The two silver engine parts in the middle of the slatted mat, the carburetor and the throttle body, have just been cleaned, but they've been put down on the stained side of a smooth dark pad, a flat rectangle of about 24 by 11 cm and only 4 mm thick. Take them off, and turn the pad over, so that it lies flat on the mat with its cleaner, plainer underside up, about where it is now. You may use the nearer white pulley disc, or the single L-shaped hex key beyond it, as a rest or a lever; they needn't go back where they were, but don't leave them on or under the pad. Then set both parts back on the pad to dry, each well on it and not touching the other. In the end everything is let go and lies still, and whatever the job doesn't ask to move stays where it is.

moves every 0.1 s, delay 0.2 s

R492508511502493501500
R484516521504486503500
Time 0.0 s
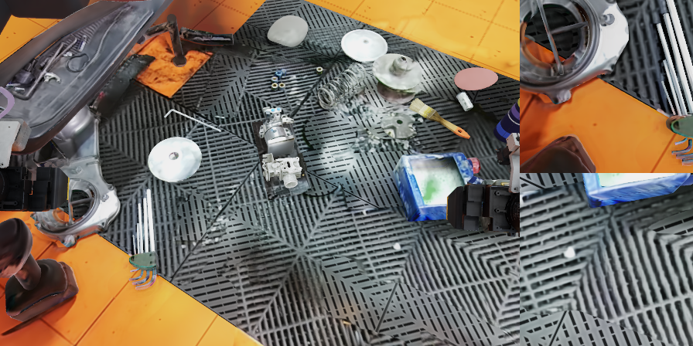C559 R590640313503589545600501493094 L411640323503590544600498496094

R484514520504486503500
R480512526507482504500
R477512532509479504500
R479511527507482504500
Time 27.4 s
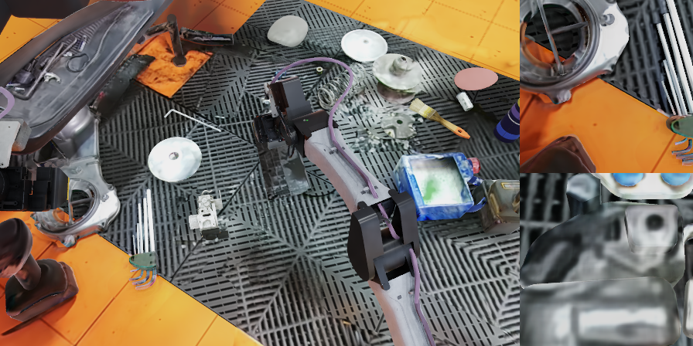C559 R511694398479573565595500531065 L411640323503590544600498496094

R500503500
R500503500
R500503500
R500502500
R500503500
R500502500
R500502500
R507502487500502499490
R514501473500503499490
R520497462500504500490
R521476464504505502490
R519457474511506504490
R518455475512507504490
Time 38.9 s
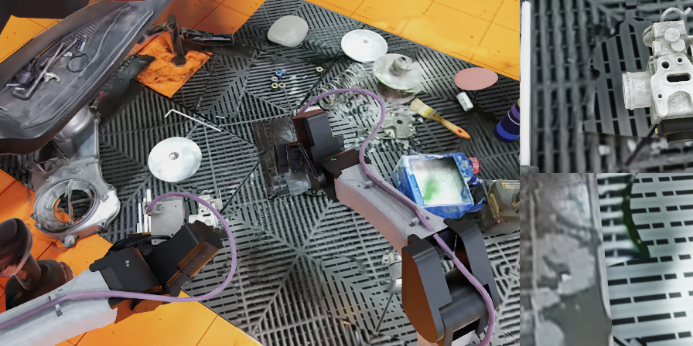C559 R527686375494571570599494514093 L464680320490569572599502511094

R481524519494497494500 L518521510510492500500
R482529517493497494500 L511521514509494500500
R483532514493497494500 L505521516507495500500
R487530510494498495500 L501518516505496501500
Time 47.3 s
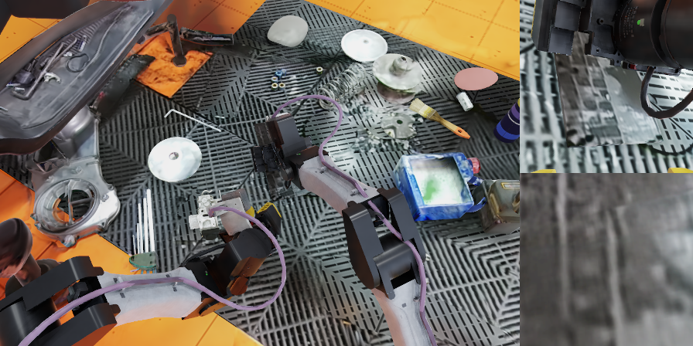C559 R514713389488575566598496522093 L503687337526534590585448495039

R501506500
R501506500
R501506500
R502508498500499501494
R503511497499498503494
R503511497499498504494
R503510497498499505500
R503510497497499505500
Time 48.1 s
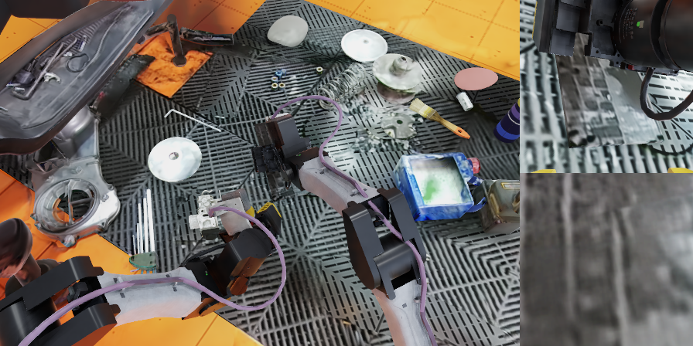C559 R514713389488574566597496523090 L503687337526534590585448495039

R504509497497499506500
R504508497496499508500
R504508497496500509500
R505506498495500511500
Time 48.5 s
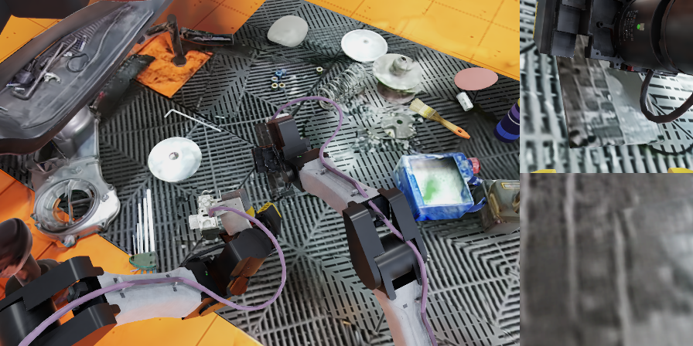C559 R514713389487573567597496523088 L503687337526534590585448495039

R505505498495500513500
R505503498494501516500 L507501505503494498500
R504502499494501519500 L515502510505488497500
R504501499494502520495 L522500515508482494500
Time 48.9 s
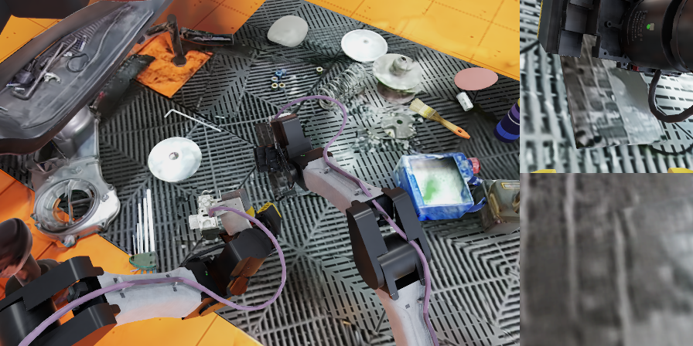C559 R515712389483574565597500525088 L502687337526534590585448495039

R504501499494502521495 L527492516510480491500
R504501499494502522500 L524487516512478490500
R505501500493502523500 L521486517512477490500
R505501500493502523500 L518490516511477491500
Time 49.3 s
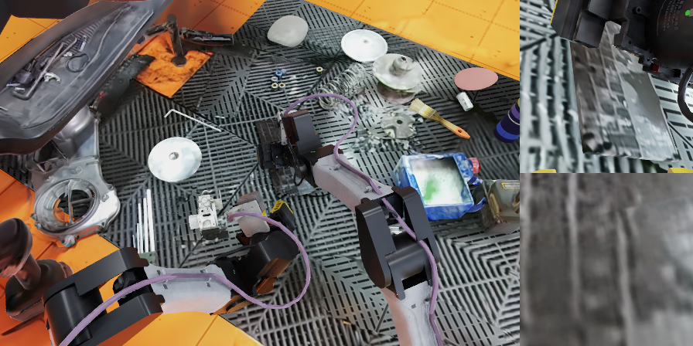C559 R515710389473573562596514526086 L509691341513529595585448505039

R505501500493503522500 L517493514511477492500
R505502500494503521500 L516497511509479493500
R506503500494503521500 L516500508508481494500
R506503500493503521500 L515503505506485496500
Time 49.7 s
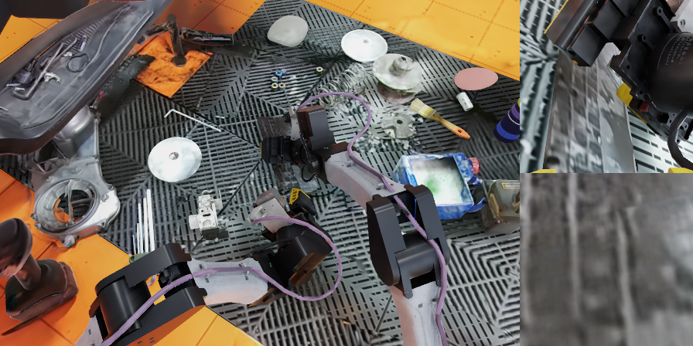C559 R516707389460570559592531525085 L517690347495518598578440515039

R506503500493503520500 L515506504505488498500
R506504500493503519500 L515509501503492499500
R506505500494503518500 L514511500502495500500
R505507500495503515500 L511509498501497500500
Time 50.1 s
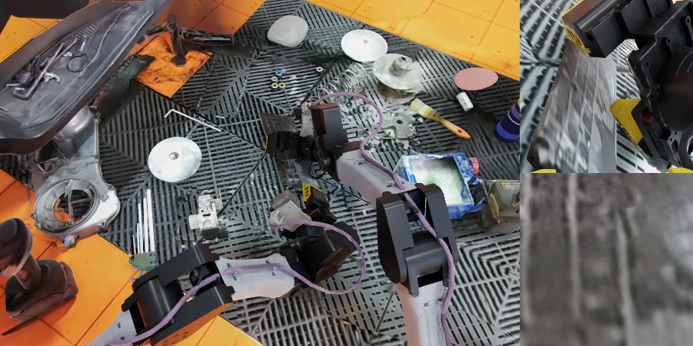C559 R518705389449565556585546524085 L523692350482512598572435522039

R504508499495503513500 L510507498
R504509499495502511500 L510504498
R503509499495502510500 L510504499
R503510499495502509500 L510504498
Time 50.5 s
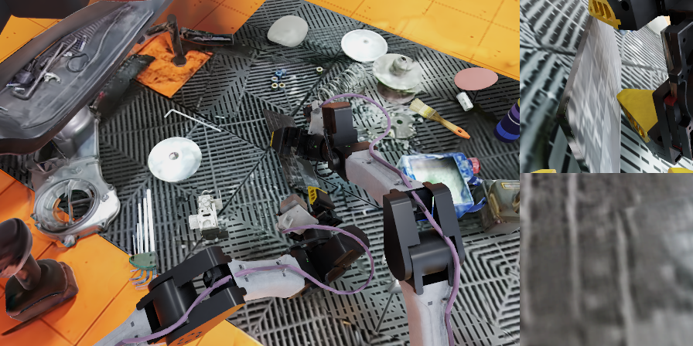C559 R519703390441560555579557522085 L526696350479511597572434523039

R503510499495502508500 L509505498
R504509499495502511500 L507503498
R505508500494502514500 L506501498
R504509499495502512500 L504499498
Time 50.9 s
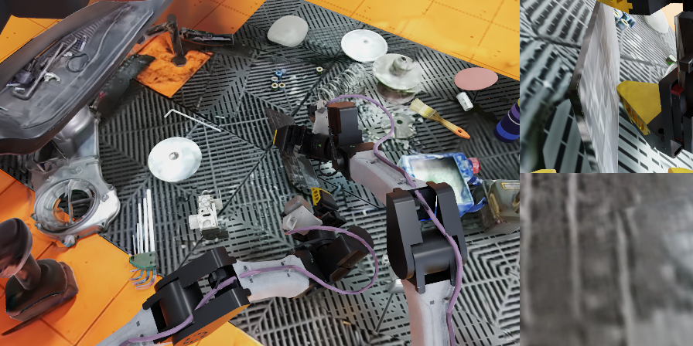C559 R520703390437557554575563521085 L528698351479511597572434523039

R502510499495502508500 L504498498
R501512499496502505500 L504498498
R500512499496502503500 L504498498
R500512499497502503500 L503499498
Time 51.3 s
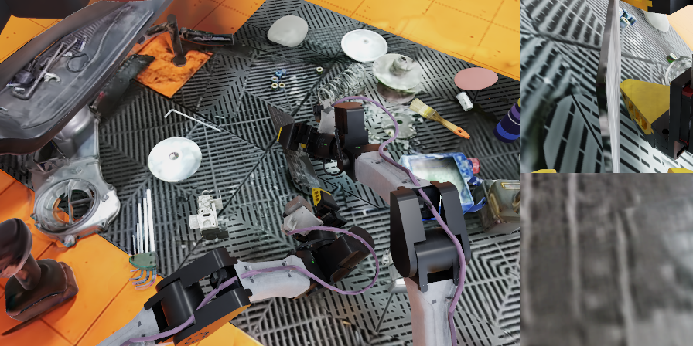C559 R521702390433552553570569520085 L528698351479511597572434524039

R500512499497502503500 L502500498
R500512499497502503500
R500513499497502502500
R500513499497502502500
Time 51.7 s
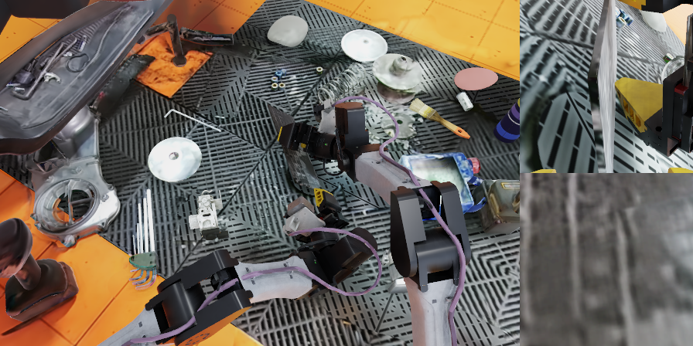C559 R521702390433552553569570520085 L529697350479511597571434523039

R500513499497502502500
R500512499497502502500
R500513499497502502500
R500513499497502502500
R500513499497502502500 L497501506
R500513499497502502500 L494503512501501498500
R500513499497502502500 L493505518501502497500
R500513499497502502500 L492507521500502498500
R500513499497502502500 L491509525
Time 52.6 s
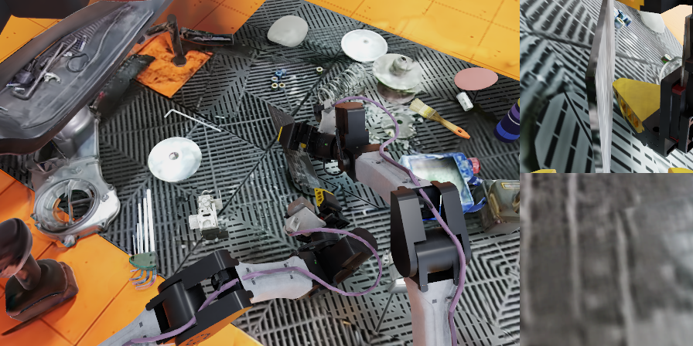C559 R521702390433552553569570519085 L530697350479510597571433522039

R500513499497502502500 L491510525
R500513499497502502500 L495508523
R500513499497502502500 L498504520499503500500
R500513499497502502500 L500500518500503499500
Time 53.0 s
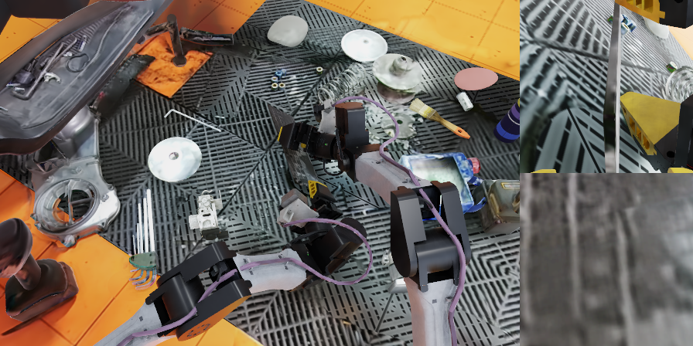C559 R521702390433552553569570519085 L527699356478510597570432523039

R500512499497502502500 L501498514500503499500
R500513499497502502500 L501498513
R500513499497502502500 L500500513
R500513499497502502500 L499501514
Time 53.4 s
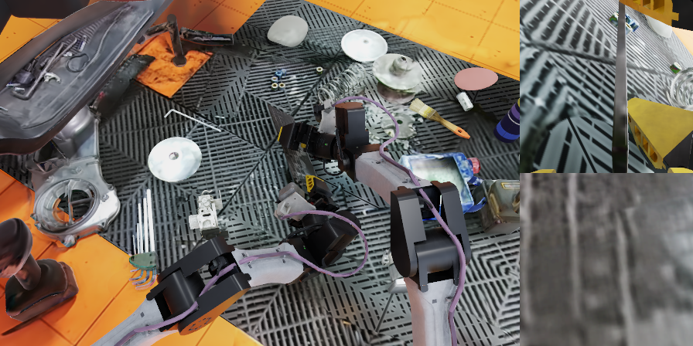C559 R521702390433552553569570519085 L526700360479511597570432523039

R500513499497502502500 L498501515
R500513499497502502500 L498501514
R500513499497502502500 L500499510
R500513499497502502500 L501499507
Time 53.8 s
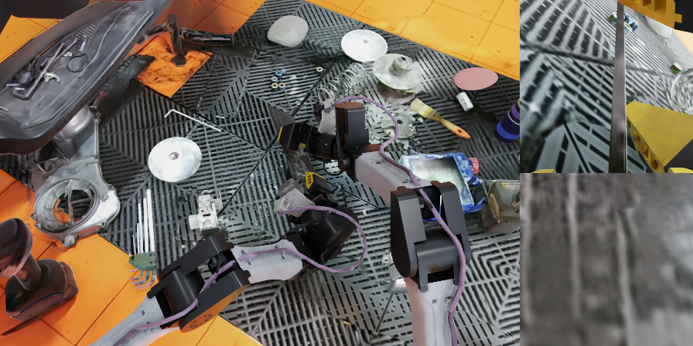C559 R521702390433552553569570519085 L526701363479511597570432523039

R500513499497502502500 L501499506500502500462
R500513499497502502500 L501499505500502500462
R500512499497502502500 L501500505500502500483
R500513499497502502500 L498502504
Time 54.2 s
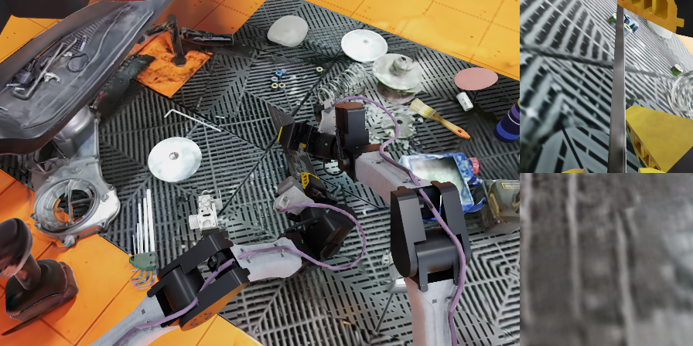C559 R521702390433552553569570520085 L526700364480511597570432522011

R500513499497502502500 L498502504
R500513499497502501500 L498502504
R500513499497502501500 L497502504
R499513499497502501500 L497502504
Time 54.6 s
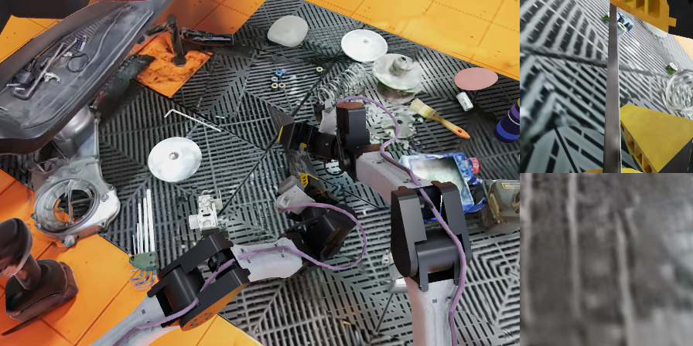C559 R521701390432551552568570520085 L526700364480511597570432522004

R499513499497502501500 L497502503
R499513499497502501500 L497502503
R499513499497502501500 L497502503
R499513499497503501500 L497502503
R499513499496503501500 L497502503
R499513499497503501500 L497502503
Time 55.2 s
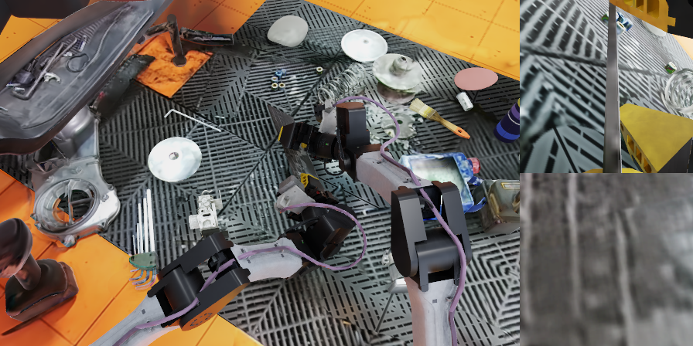C559 R521701390432551552568570520085 L526700364481510598570432521004

R499513499496503501500 L498501503
R500513499496503501500 L498501502
R499513499496503501500 L498501502
R499513499496502501500 L498501502
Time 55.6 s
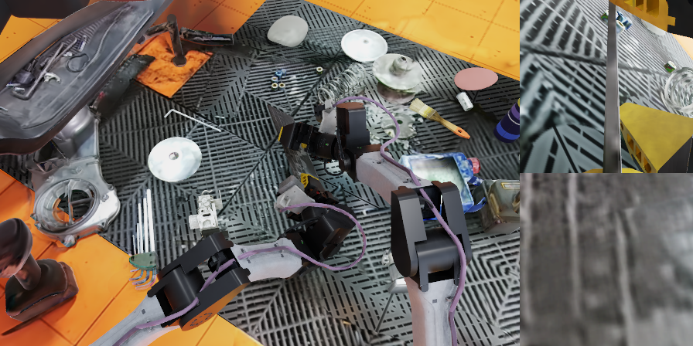C559 R521701390432551552568570520084 L526700364481510598570432521004

R499513499496502501500 L498501502
R499513499496502501500 L498501502
R499513499496502501500 L498501502
R499513498496502501500 L498501501
R499513499496502501500 L498501502
R499513498496502501500 L498501502
R499513498496502501500 L498501501
R501504499496502501509 L498501501
R503495499496502501509 L498501501
R506482500496502502507 L497501501
R507468502 L497500501
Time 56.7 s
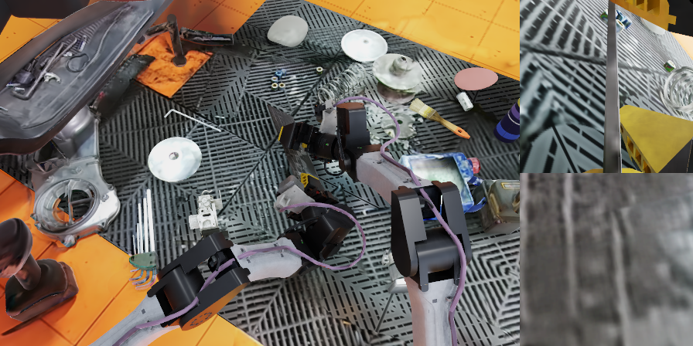C559 R522702390433552553569570519090 L526700364482511598570431521004

R511454503 L497500501
R515441505502500501500 L497500501
R522431505507501499500 L496484500501500506497
R511428508513499500500 L500484496501500507497
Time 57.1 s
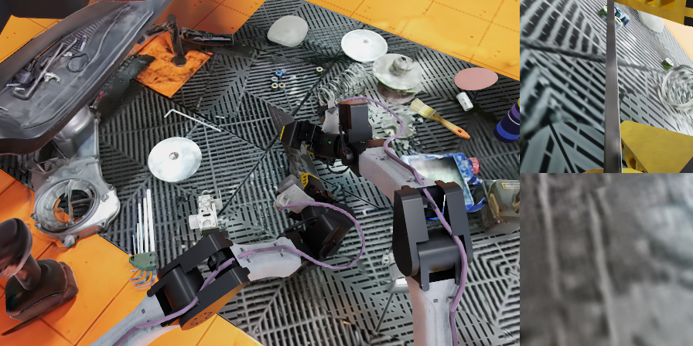C559 R525703388434559548570571509094 L526700365482511598569431520004

R496426511518496501500 L505484489501501506497
R484424515522494503500 L508485487501500504497
R482423519524494504500 L507486487502500504497
R481422521525494505500 L507486487502500503497
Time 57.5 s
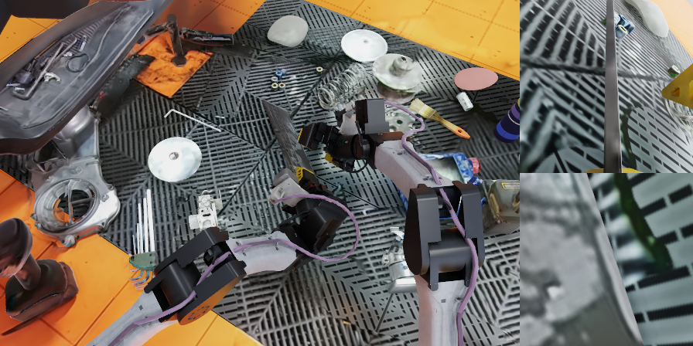C559 R535705385441568543574567495093 L524700368482511598571432521004

R481422521526494505500 L507486486502500503497
R481423522525494505500 L507487487
R483430520524494505500 L506487489
R495434515521496502500 L505472491503500503497
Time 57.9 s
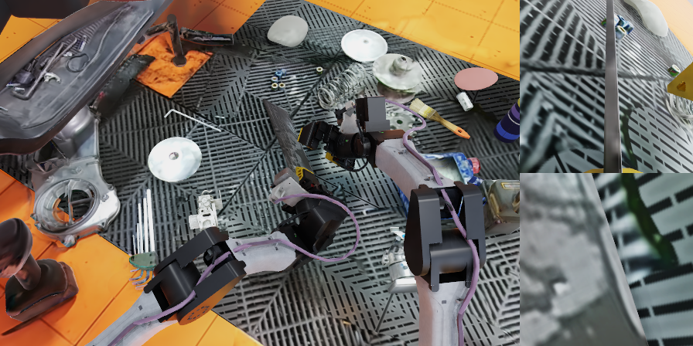C559 R534701386441568544574567497093 L524700368482511598573435521004

R514451505515499495500 L506464494503502508497
R530466497510501489500 L506457497502503511497
R529482496506502489500 L507459500503502507497
R539492493504505486500 L506461501503502507497
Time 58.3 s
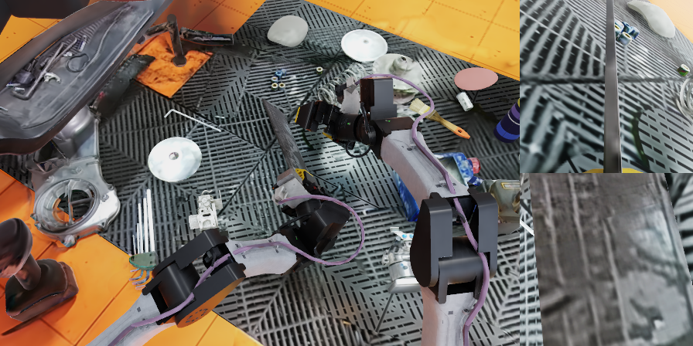C559 R531684388437559551573568512093 L523698366480510597579443522004

R545500489503506483500 L505466501502502509497
R544505487502506483500 L506470501501502508497
R545506482502506482500 L506469501501501509497
R545506479503506481500 L506468501500501510497
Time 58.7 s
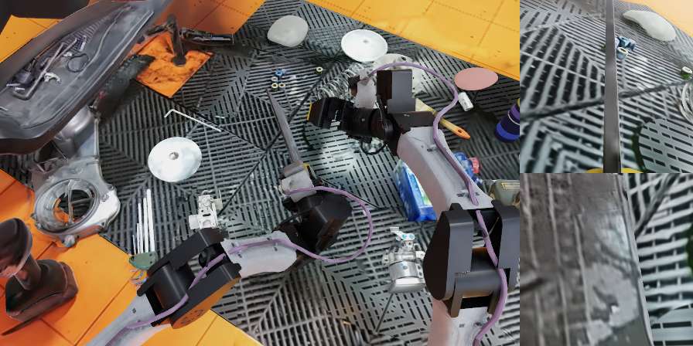C559 R540675384445562555581557517093 L523692366480508598589460522004

R541508479502506483500 L507468501501501508497
R539507476502506484500 L508467502501502507497
R538507473502506485500 L508465502501502507497
R535510471502506486500 L508466502501502506497
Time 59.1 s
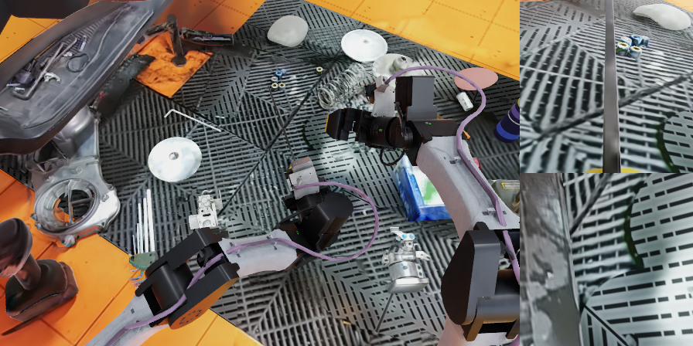C559 R550672377456568559589544516093 L523691366478509597595479524004

R533510469502506488500 L508467502501501506497
R530510468502505489500 L508468502501501506497
R529510466503505489500 L508470502501501507497
R523508480503504492500 L508472502502501502497
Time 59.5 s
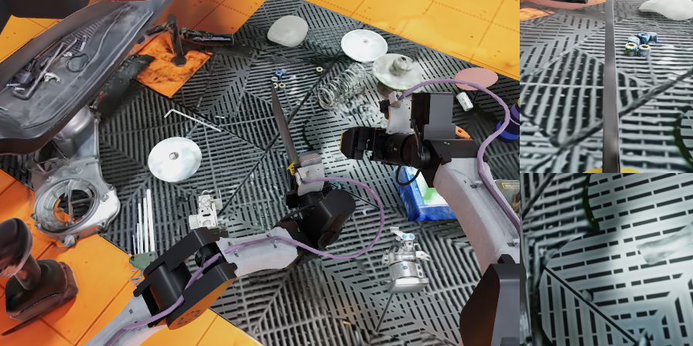C559 R557672365465572560593533514093 L523689366477510597597497523004

R523507480504504492500 L508472502502501502497
R523508478503505492500 L508472502502501503497
R526513467502505491500 L508473502502501505497
R522509477502505493500 L508474501
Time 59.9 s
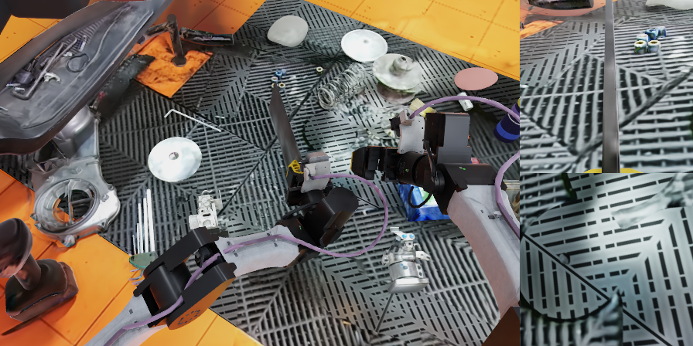C559 R562671354471573562595526514093 L523688366476511596596513523004

R522508477502505493500 L508476501502501502497
R522511474501505493500 L508477502502501503497
R525515465500505492500 L508477502501501505497
R521512475500504493500 L508478502
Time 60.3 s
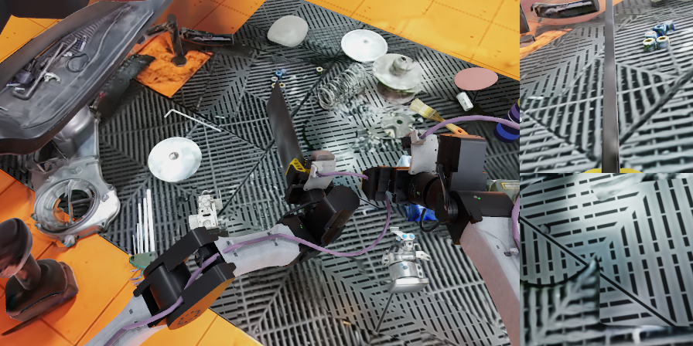C559 R566670344476572565597521514093 L523687366475511596594527522004

R521512474500504493500 L508481501501501502497
R520515471499504493500 L508482501501501504497
R523520461498505492500 L508483502501501506497
R519516472498504494500 L508484502
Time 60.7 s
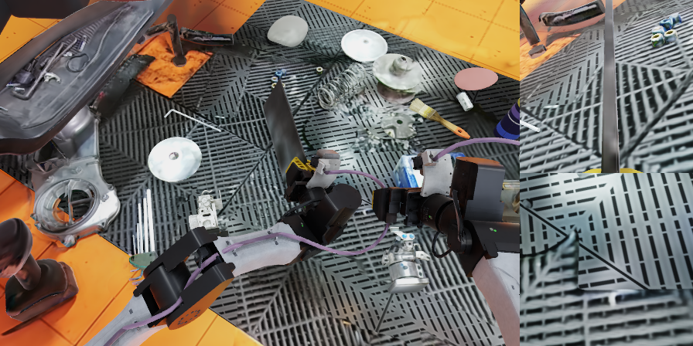C559 R570669335480571567598515513093 L523686366474511596590538521004

R516517472498504494500 L508486501501502502497
R515522470498504494500 L508489502501502504497
R515527461497504494500 L508490502500502506497
R514528459497505494500 L508491502499502508497
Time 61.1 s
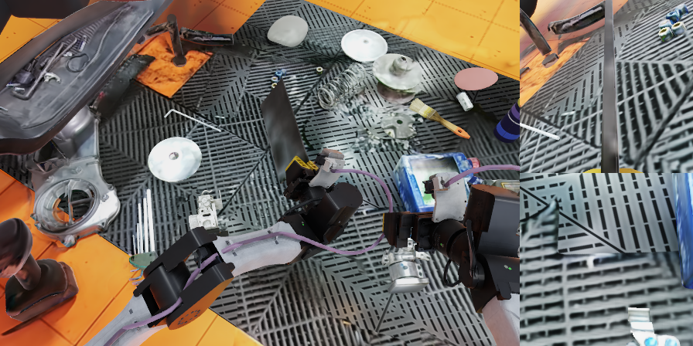C559 R574670323485571569599509512093 L522685367473511596583552518004

R511529461497504495500 L508492502499501509497
R509532464496504495500 L508493502499501508497
R507538466496504496500 L508495502499501510497
R505541468496504497500 L507500502498502513497
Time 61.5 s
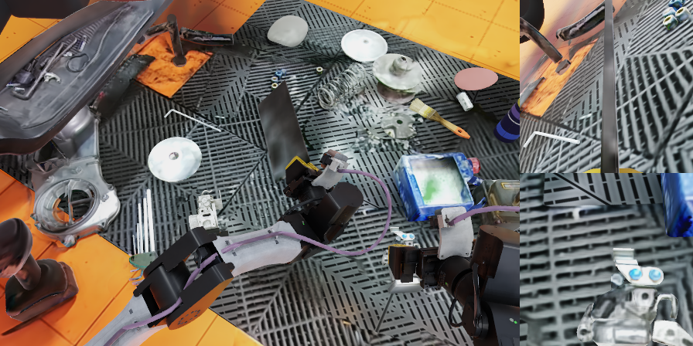C559 R576675310489570570599504511093 L522685367472511595574566514004

R505537477495504498500 L508501502499502509497
R506537489495504498500 L508503502498502511497
R506538500496504498500 L507505503497501513497
R507533502497504499500 L507509503496502517497
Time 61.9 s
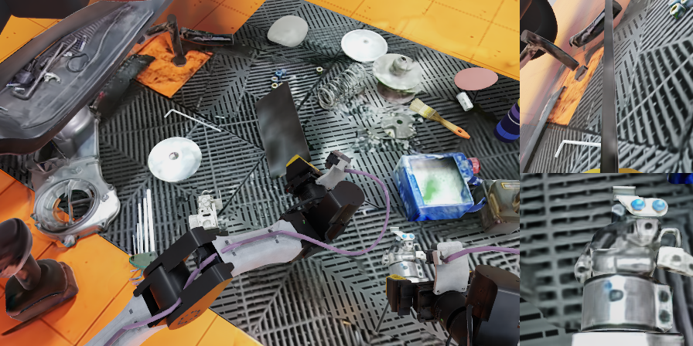C559 R576682300491570571599501511093 L522684367471511595561579509004

R507519505499504499500 L507512503495502519497
R507506508502504498500 L507515503494503519497
R507504508502504498500 L507516503493503519497
R507505507501503499500 L507517503492503519497
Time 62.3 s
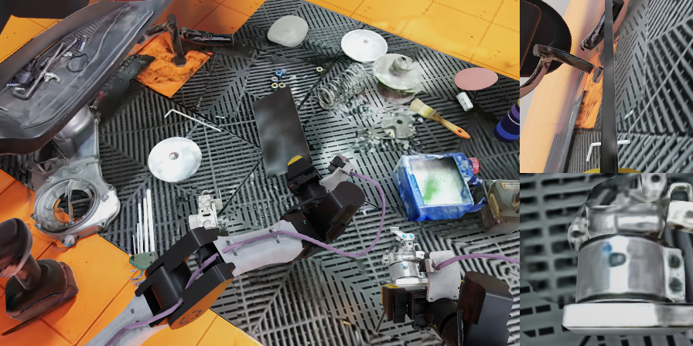C559 R576690298492573568600502510093 L522686367470511595541591502004

R506506506501503499500 L508518504492504518497
R505507505500503500500 L507520504492504516497
R504506503 L507522504492504515497
R503502502 L508523504492504510497
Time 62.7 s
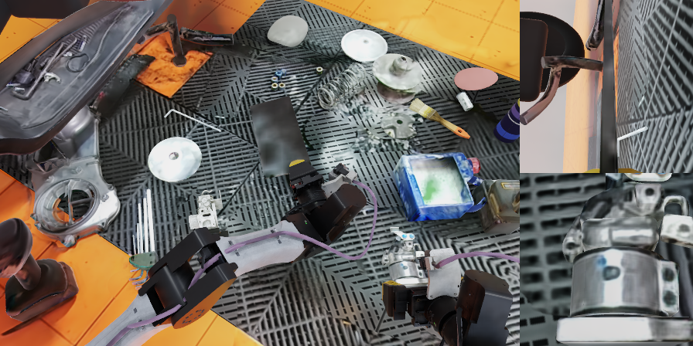C559 R576690299493572569600500509093 L522690366469514594516598491004

L508522505493503506497
L508519505495503502497
L508518505496502498497
L507517504497502495497
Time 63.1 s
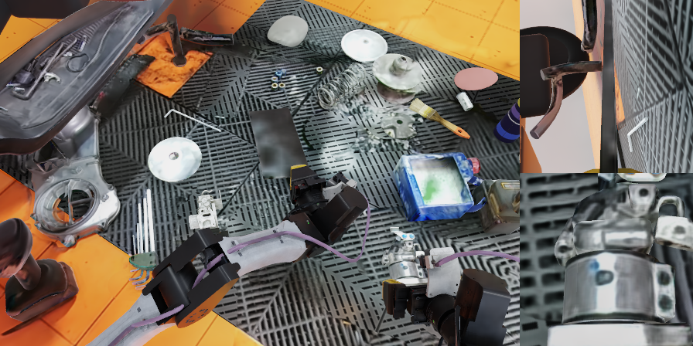C559 R577691300494572569600500508093 L522695366469518593498598481004

L508517504498501493497
L507517504499501491497
L508515504500500490497
L507512504501500490497
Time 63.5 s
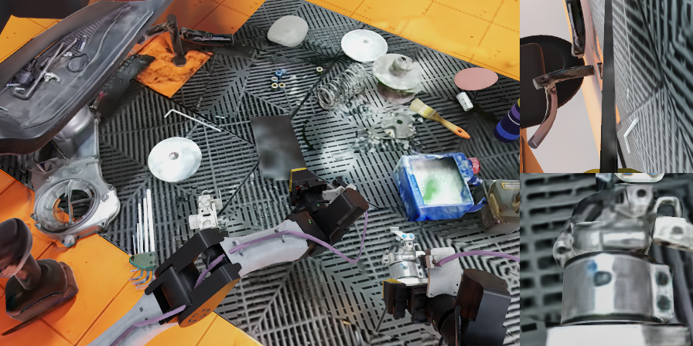C559 R577691300495572569600500508093 L522699366469521593492597475004

L508509504502500489497
L507508505502500490497
L508507505502500490497
L508507505502500490497
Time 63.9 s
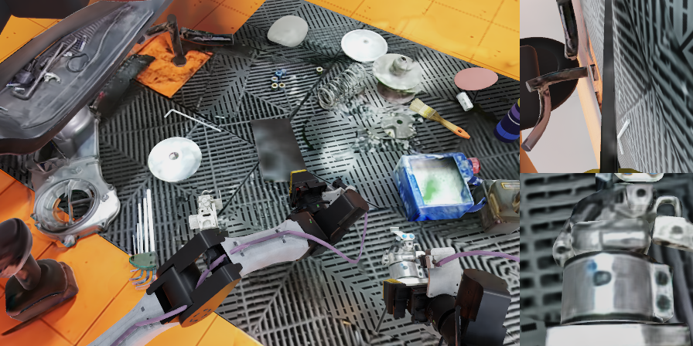C559 R577691300495572569600500507093 L522700366469523592492596474004

L507507503502500491497
L504506502501500494497
L503504501501500496497
L503503501
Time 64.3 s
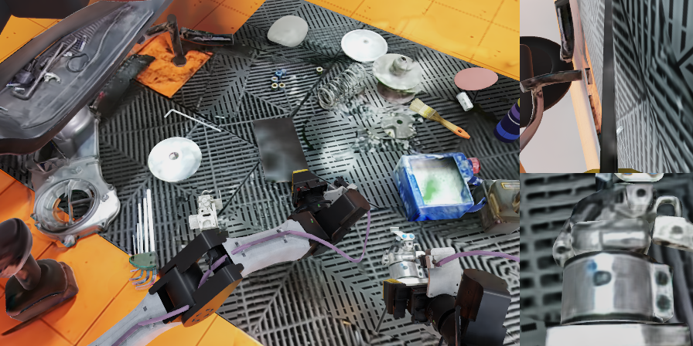C559 R577691300495572569600500507093 L524701366470523593499597475004

L502502501
hold
hold
hold
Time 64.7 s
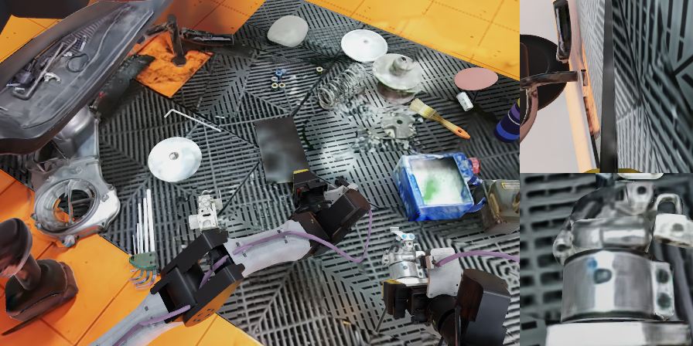C559 R577691300495572569600500507093 L524702367471523593502597476004

L500502500497502501516
L500503500495503500516
L499505501491505499520
L497505501488506498509
L495504500485507496513
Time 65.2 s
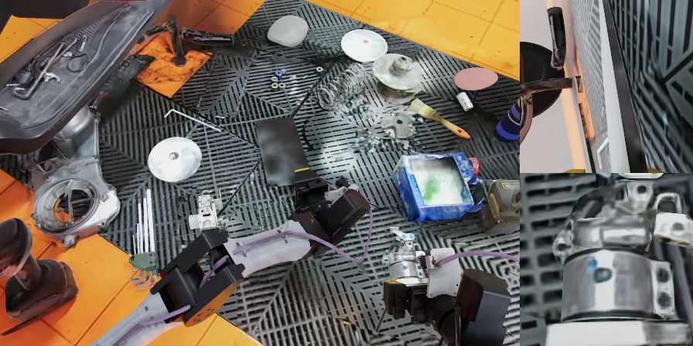C559 R577691300495572569600500507093 L525703367473526593502596473020

L494500500483507495508
L493498495483507495508
L494501489484506496500
L495499481487505498500
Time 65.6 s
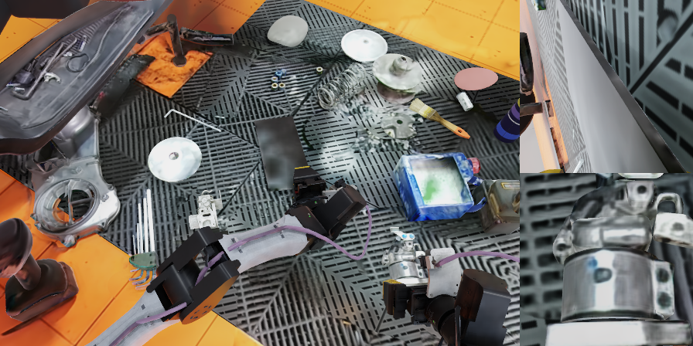C559 R577691300495572569600500507093 L526707367481539590503592461034

L497499475490503499500
L496493472494501498500
L497487470496498497500
R502512505 L498478468498496493500
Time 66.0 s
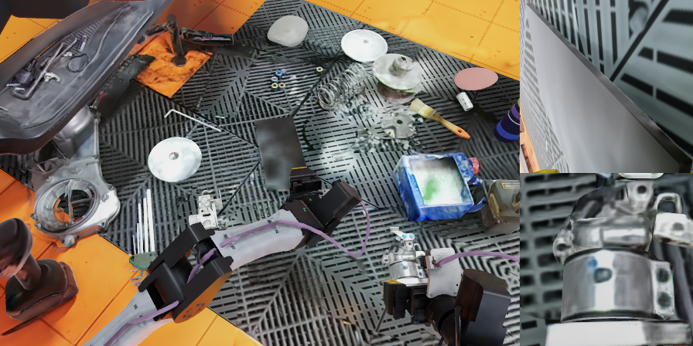C559 R577691300495572569600500507093 L525707365487549586506587451037

R503524509500499500500 L498469470500493489500
R503531516 L492461474501490484500
R502528524503498499500 L486455479503487480500
R502517532507498498500 L477458480503484478508
